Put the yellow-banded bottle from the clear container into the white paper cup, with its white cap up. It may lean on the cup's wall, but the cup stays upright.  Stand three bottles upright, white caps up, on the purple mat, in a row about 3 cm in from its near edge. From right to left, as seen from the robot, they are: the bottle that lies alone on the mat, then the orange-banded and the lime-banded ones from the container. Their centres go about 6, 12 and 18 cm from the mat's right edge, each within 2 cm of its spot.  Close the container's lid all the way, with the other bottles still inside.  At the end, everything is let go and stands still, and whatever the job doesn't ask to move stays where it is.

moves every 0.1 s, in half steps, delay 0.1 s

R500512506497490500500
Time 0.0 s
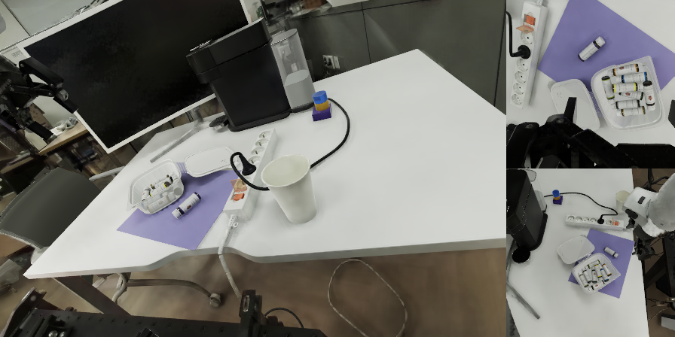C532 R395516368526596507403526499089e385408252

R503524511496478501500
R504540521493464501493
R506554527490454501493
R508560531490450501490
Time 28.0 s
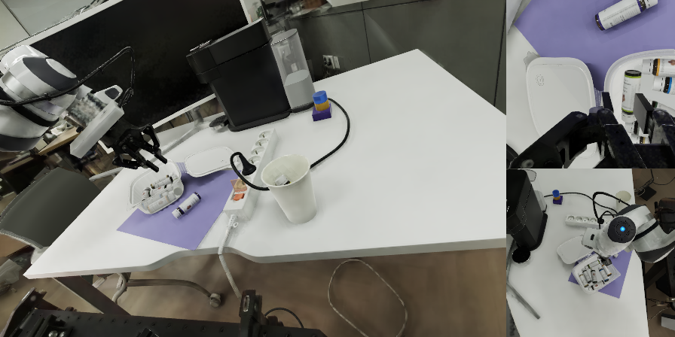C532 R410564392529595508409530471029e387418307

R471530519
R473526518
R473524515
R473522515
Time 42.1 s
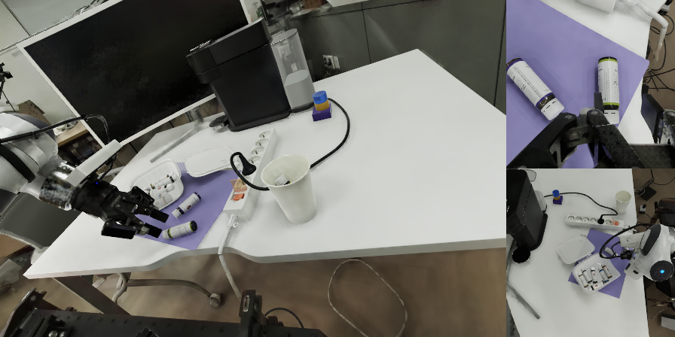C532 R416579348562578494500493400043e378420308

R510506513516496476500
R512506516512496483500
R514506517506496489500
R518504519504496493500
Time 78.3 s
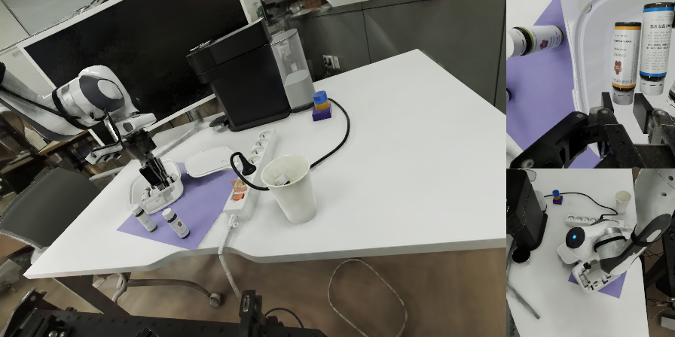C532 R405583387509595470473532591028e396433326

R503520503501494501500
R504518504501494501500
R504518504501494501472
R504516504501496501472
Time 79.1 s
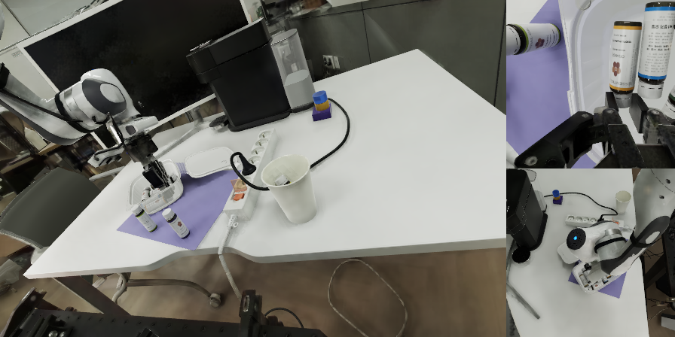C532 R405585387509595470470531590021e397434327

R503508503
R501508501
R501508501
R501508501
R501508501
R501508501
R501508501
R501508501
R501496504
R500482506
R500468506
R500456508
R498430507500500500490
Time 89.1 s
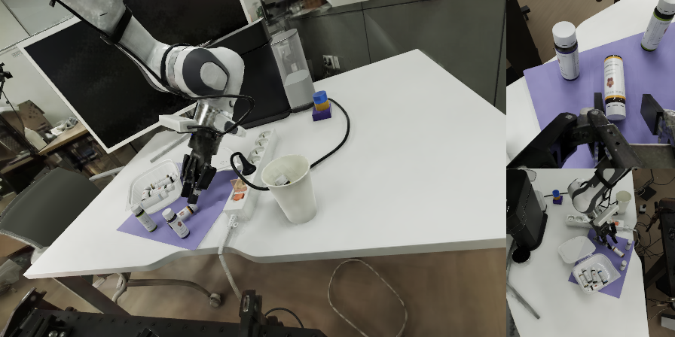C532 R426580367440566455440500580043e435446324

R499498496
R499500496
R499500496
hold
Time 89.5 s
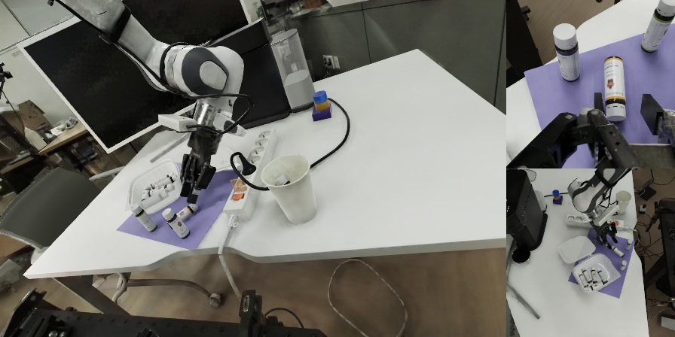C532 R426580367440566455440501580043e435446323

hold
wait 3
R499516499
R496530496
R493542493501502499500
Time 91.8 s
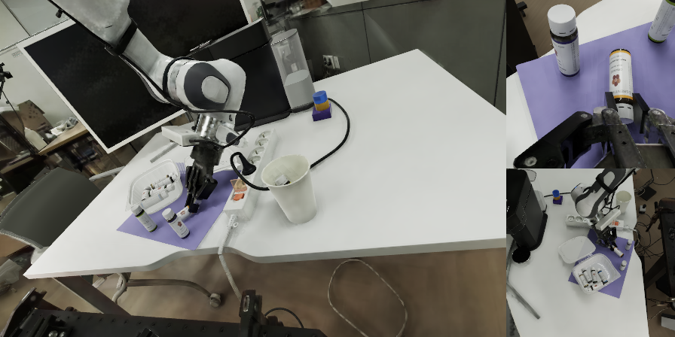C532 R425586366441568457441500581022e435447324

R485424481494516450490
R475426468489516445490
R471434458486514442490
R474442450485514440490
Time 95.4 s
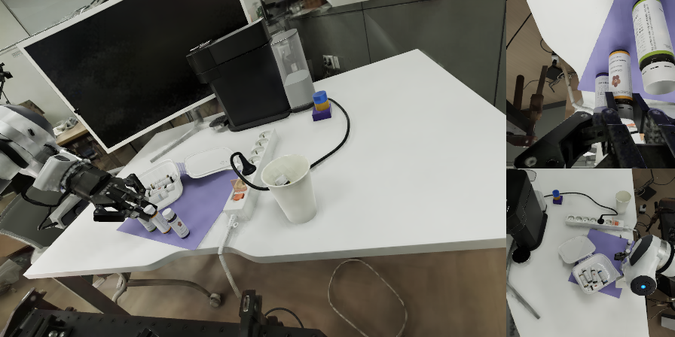C532 R411573355564574481527501596022e384421310

hold
hold
hold
R503498497
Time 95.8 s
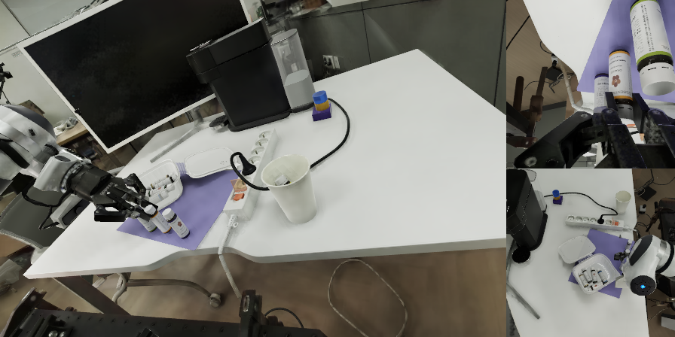C532 R411573355564574481528500596022e384421311

R502498496
R502498496
R502496496
R501496499
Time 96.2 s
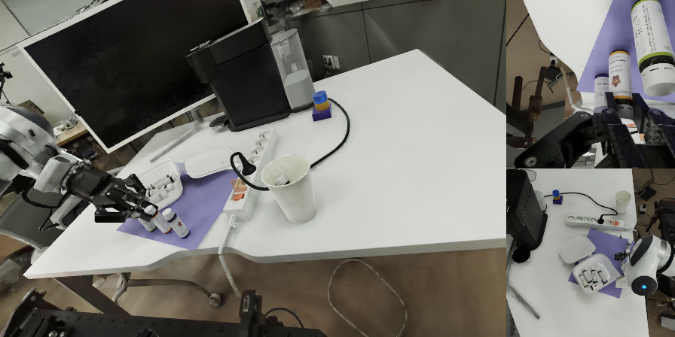C532 R411573355565574482527500596022e384421310

R500496500
R500496500
R500496500
R500494500
R500496500
R500496500
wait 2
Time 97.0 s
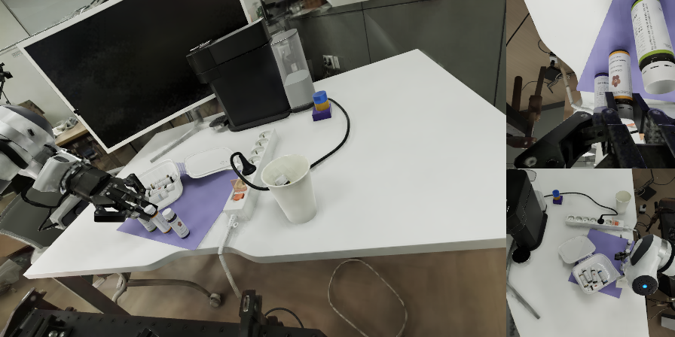C532 R411573355564574482527499596022e384420310

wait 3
R500506500
R500512500
R500512500
R500512500
R500512500
R500512503
R500510503500500500517
R501510501500500500517
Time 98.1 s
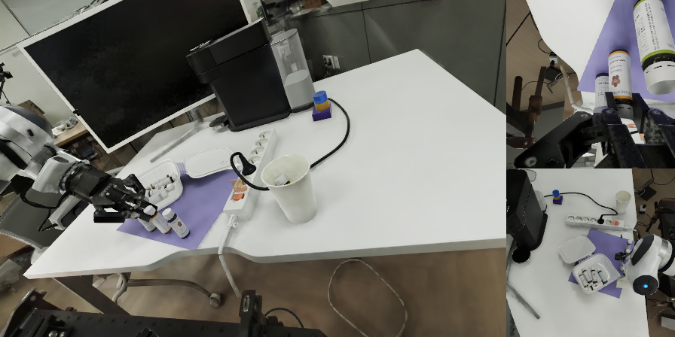C532 R411573354564575482527500596022e384420310

R500508503499500499517
R500506503499500499510e487506504
R493480507e489492486
R486456508
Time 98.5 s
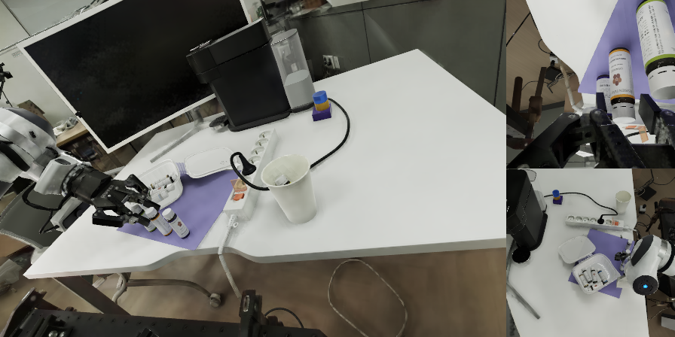C532 R412574354565574482527500596039e383421310

R481432507503508506500
R482408501505514511500
R493400498509522521500
R500400494511530529500
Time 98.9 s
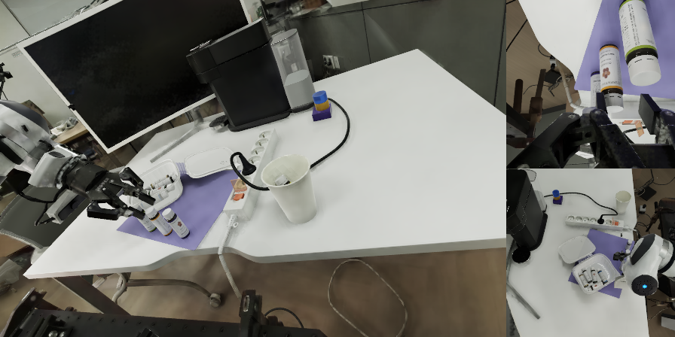C532 R409569357562576483531496595039e384418307

R513424490513534534494
R519450491515536539494
R520474495516536540491
R517486498517536541500
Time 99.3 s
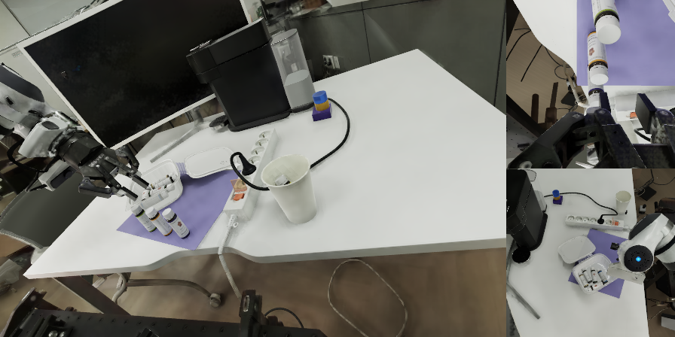C532 R411560360548586480547494588033e390413297

R514492503519536540492
R513492505519536540500
R511490506520536539493
R511488509520536539500
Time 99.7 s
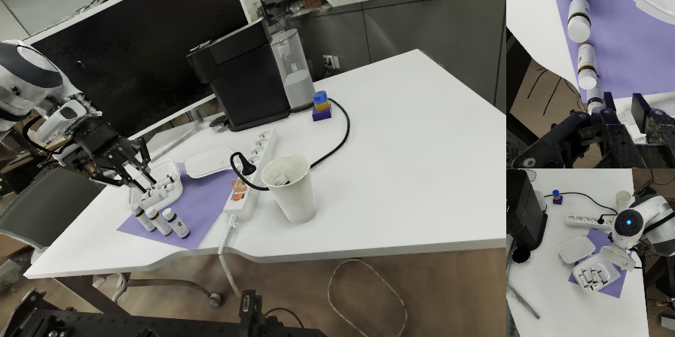C532 R415560362527594481565496576025e394411294

R511488509522536540492
R511488509522534540495
R512488510522534540492
R511488512522534537500
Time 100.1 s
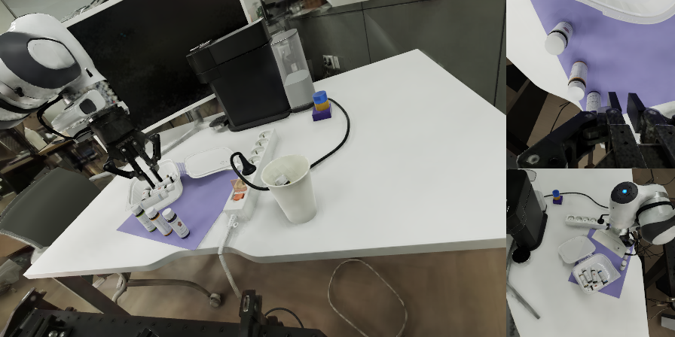C532 R419561365507599488579502562016e397411294

R510488513522534537493
R511488514522534537500
R512490516522534537493
R512492519523534536500
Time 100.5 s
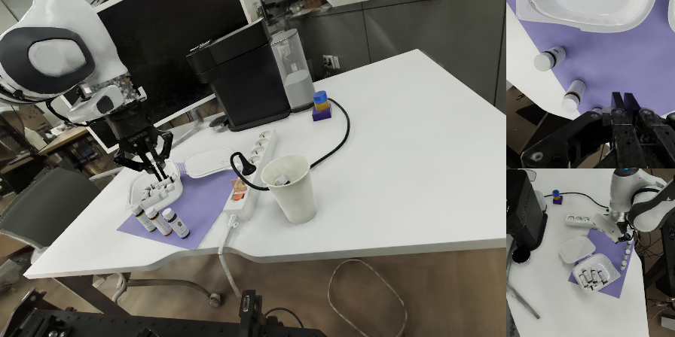C532 R422560368487599499588512546008e400411293

R514498523527534532493
R513504529530534529500
R513512531535532519500
R512520533539530509500
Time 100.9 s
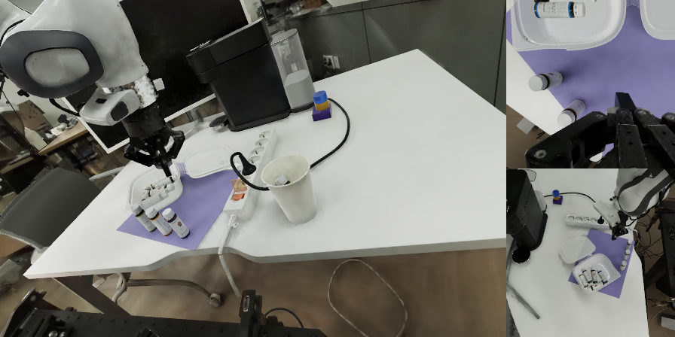C532 R425560370474595516593520530001e402412294

R511526531542528498500
R509530527543526493500
R508530523540524490499
R507522519531516489499
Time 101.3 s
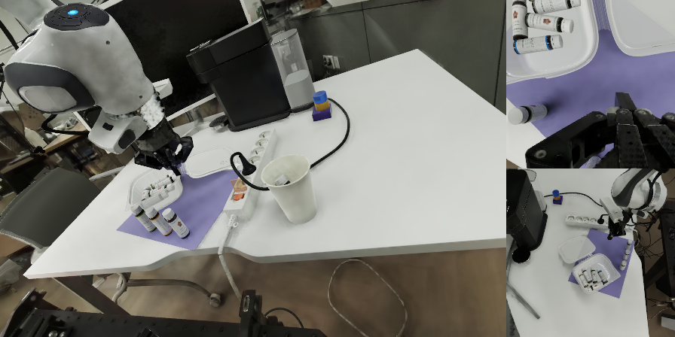C532 R428564374478589539597516518001e402413298

R512518524531516489499
R512510527526512492499
R511508531527512491499
R509508533528512492499
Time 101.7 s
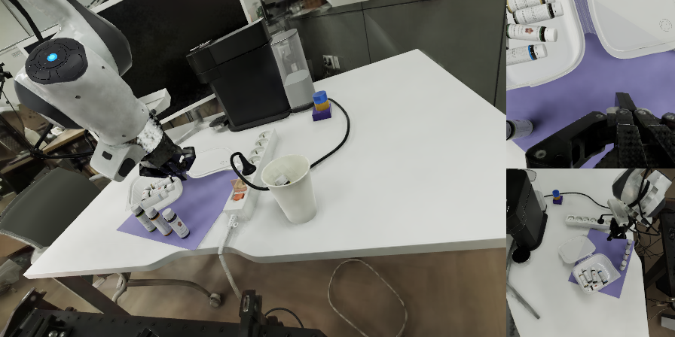C532 R429568374487585552599509511001e403415302

R510508534528512492499
R511508531528512492499
R511506529528512492499
R508506528527512491499
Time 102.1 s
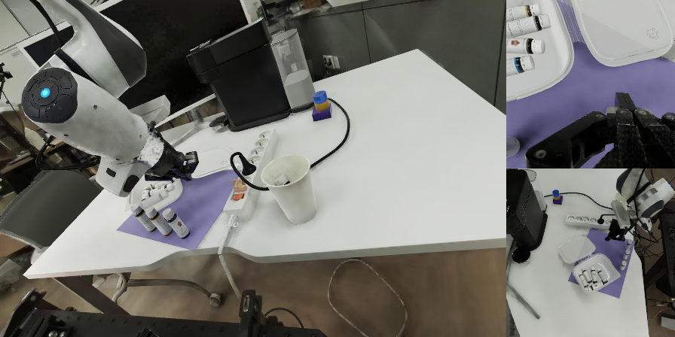C532 R431570377494579562600504504001e404417305

R504504524523510492499
R500500520517506495499
R497494517513502496499
R497490514510500499499
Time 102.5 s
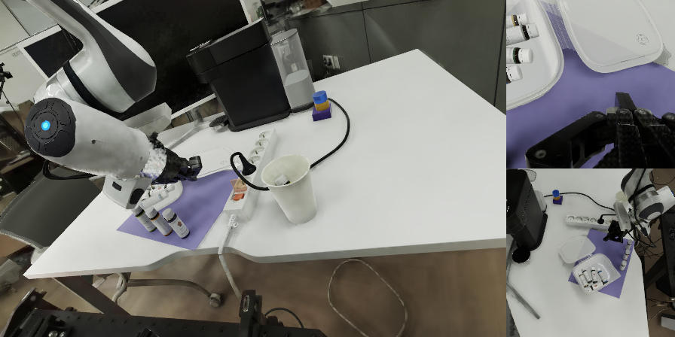C532 R433573378499574568600501500001e405419308

R495486513509500497499
R495486513509500497499
R494486514509500497499
R493488510507500499499
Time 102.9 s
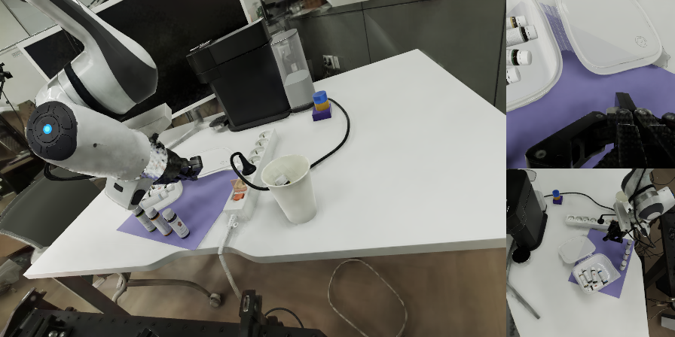C532 R433573379500573569600501500001e405419308

R496490504
R499492501
R500492500
R500492500
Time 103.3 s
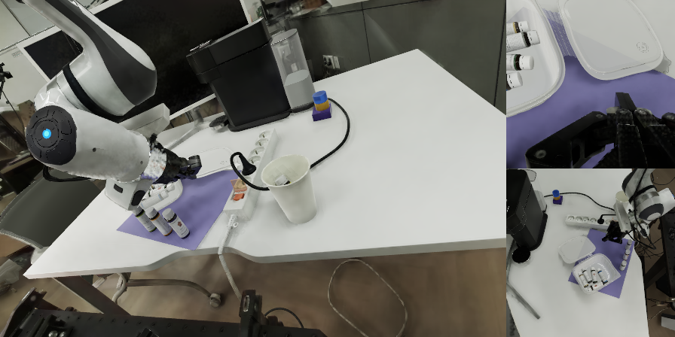C532 R432572380500571570600500500001e404419308

R499492499
R499494499
R499496499
hold
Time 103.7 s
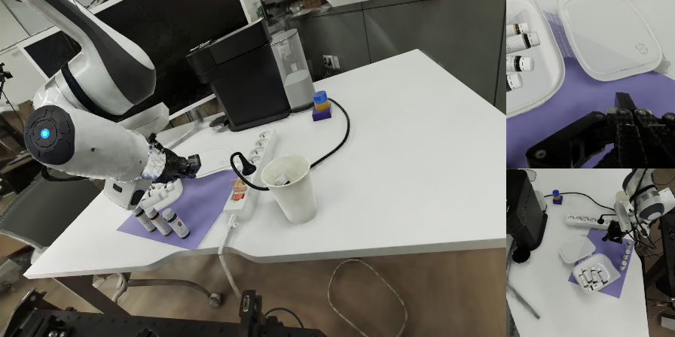C532 R432571380500571571600500500001e404419308

hold
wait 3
R511524514
R521546527500502500499
R525568535
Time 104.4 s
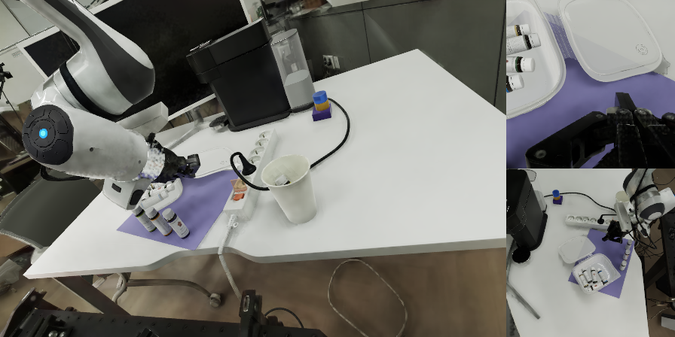C532 R432571380500570571600501500001e404419308

R526588536497504500499
R522598529
R515602522494500500499
R510580516
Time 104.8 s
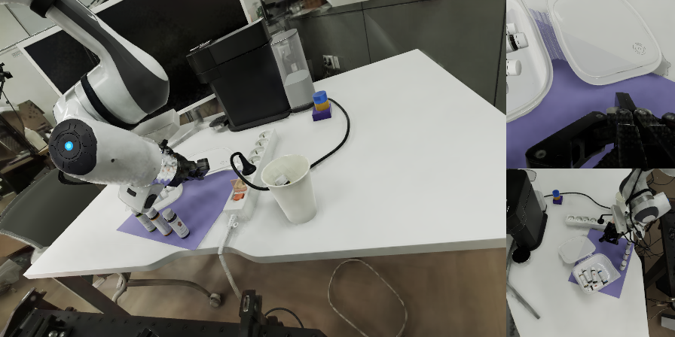C532 R435578384501569572600501498001e405424315

R507558513
R500538520
R492526530
R485522536
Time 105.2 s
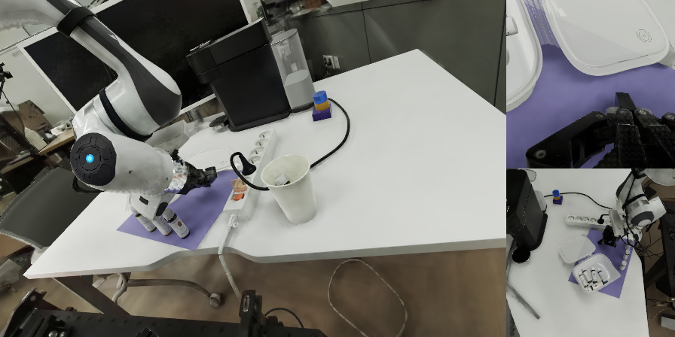C532 R435584385501570571600501498001e406428321

R481522538
R476526536
R478528535493500501499
R484530524493502501499
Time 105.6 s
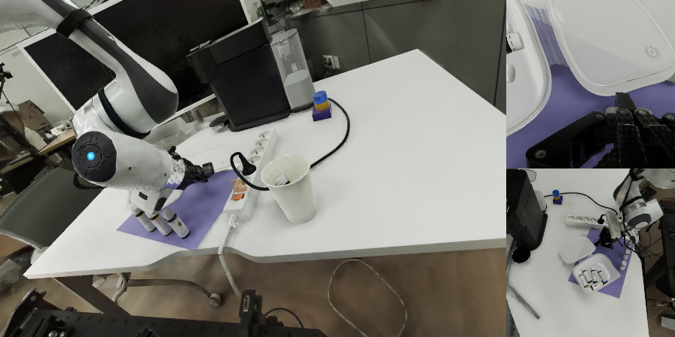C532 R433583390501569573600500499001e404429321

R490530515493502501499
R496530507493502501499
R498528504493502501499
R503514506493502501499
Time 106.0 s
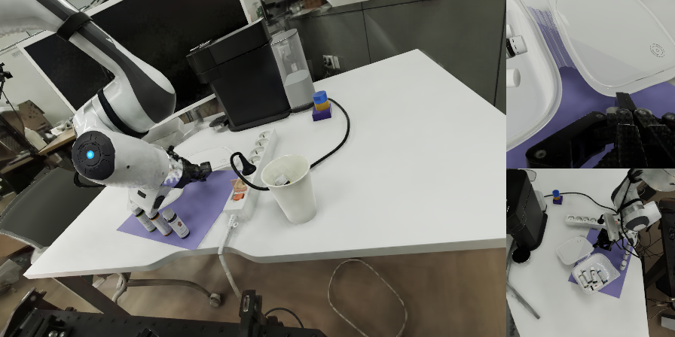C532 R431583392501569572600500499001e403430322

R505498509493500501499
R504478507
R503462503
R493448498
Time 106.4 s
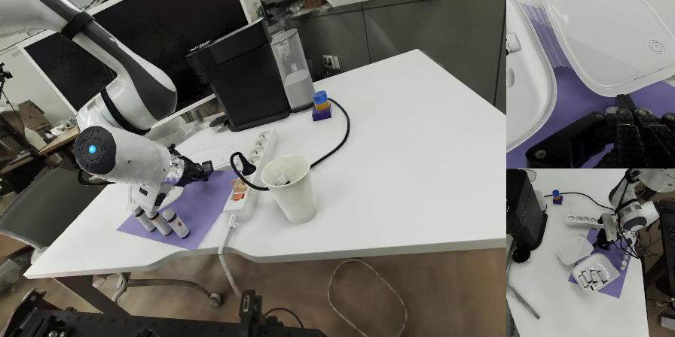C532 R432584393502571570600499498001e403430323

R485434495
R473426489498498507499
R464422482498496510499
R453424473491494517499
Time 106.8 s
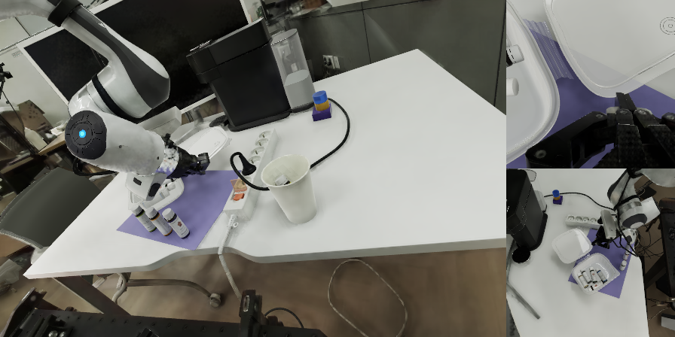C532 R432578394502572570600499498001e402426319

R447428468485490522499
R443436466475488529499
R446442466471488533499
R446448463465490533499
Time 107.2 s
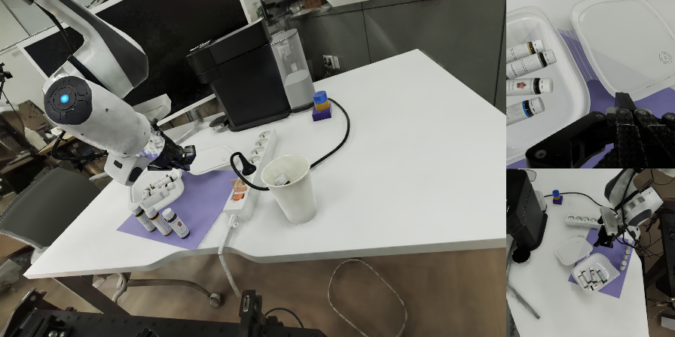C532 R425570391491578562600509503001e401421311

R446454460461490532499
R439460456457492524499
R430466453454494521499
R422470456463496513499
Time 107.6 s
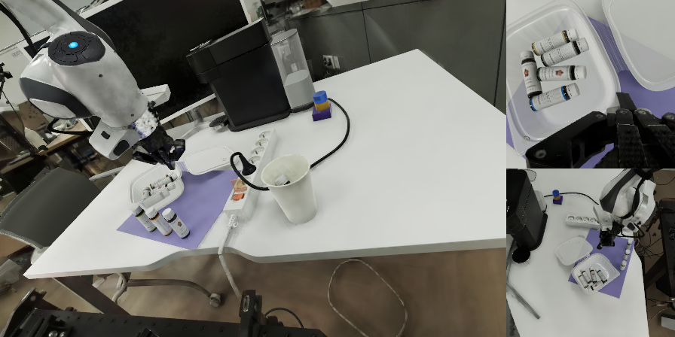C532 R417565388476586545597524506001e401417305

R422476461473498509499
R426482466481498507499
R443486469489500505499
R454488472491500503499
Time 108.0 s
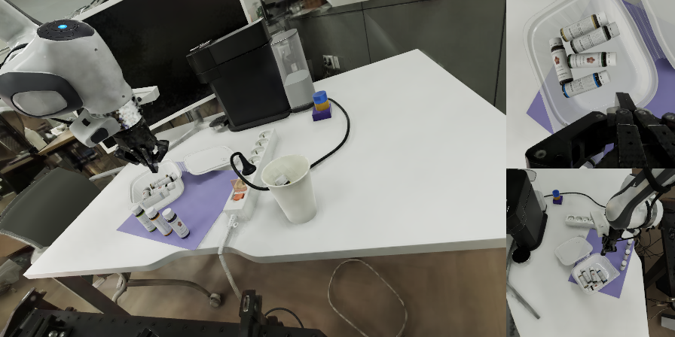C532 R407562386472590533596529504001e398415301

R462490475493500501499
R467490477
R469490479
R472490479
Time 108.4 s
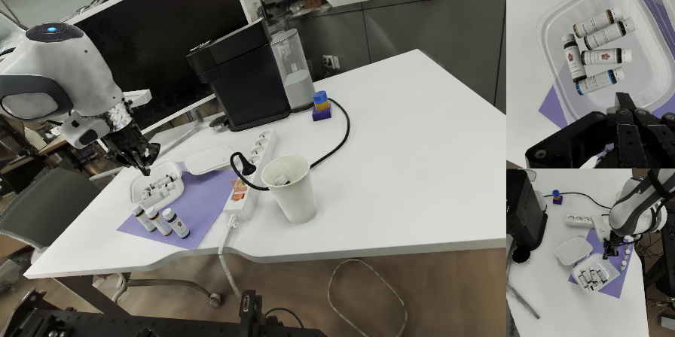C532 R402562385471590532596529503001e397414300

R472490479
R472490479
R475490480
R482490481
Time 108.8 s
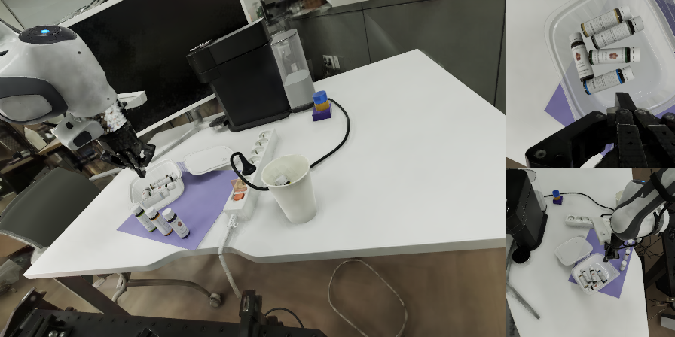C532 R399562385471591531596529503001e396414300

R486492483
R491492481
R492492483
R492492483
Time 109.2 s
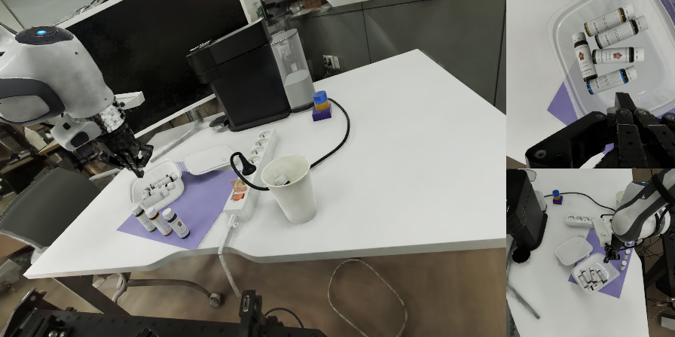C532 R398561385471591531596529503001e395413299

R490492484
R493494487
R496496493
hold
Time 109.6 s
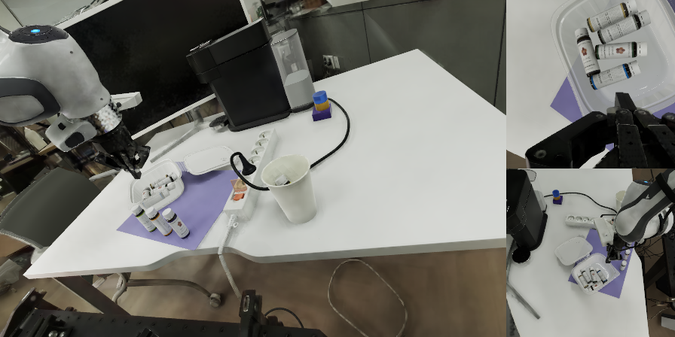C532 R397561383471591530596529503001e395413298

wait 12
R503502503
R503502503
R503502503
R503502503
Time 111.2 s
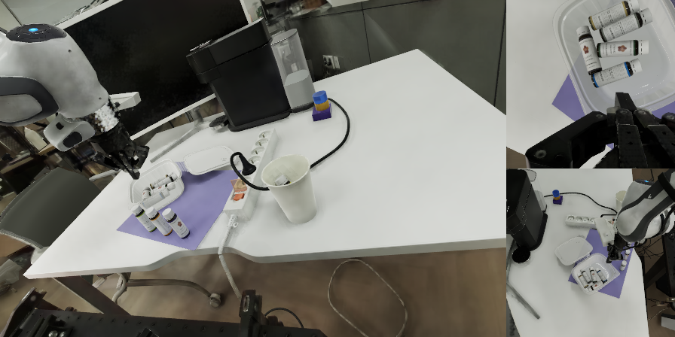C532 R397560382471591530595530503001e395412297

hold
hold
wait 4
R521504502509496497499
R545510504520492495499
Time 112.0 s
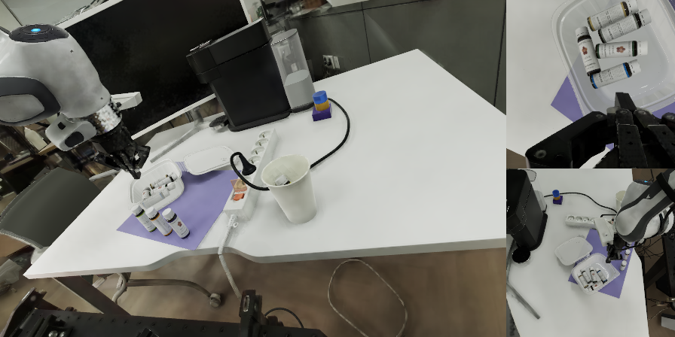C532 R398561383471591530595530503001e395413298

R571516507533488491499
R590522508540486487499
R575518509533488488499
R576520510536488488499
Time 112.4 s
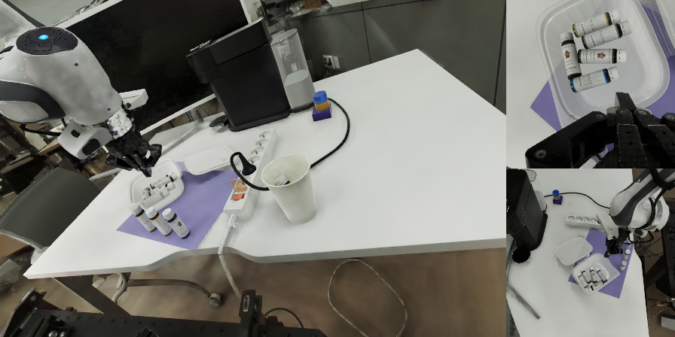C532 R407562383472587541596525512001e398414299

R578520512537486487499
R562516510533488488499
R572520509534488487499
R578522509536488485499
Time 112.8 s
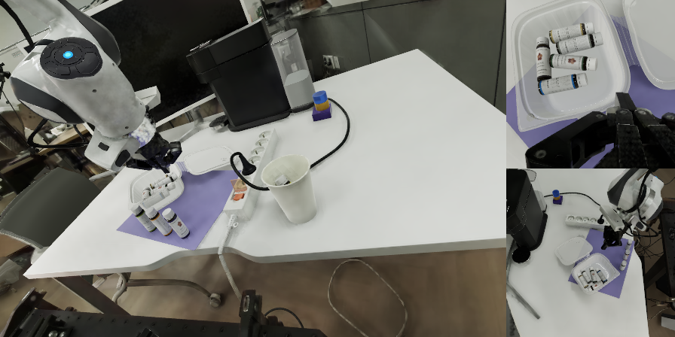C532 R418564384473579554596518522001e403415302

R562520507530490488499
R569530506531490487499
R572538509533490485499
R556534507524492488499
